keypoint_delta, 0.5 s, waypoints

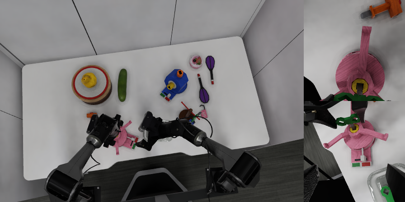R -40 1088 155, -67 74 -2, 35 33 88, 89. L -166 1141 169, 0 100 -1, 35 1 94, 63. Camera 1257, 0 96 27, 100 0 0

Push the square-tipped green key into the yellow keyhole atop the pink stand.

R500500500499498496502501504 L500515500496499487505499513
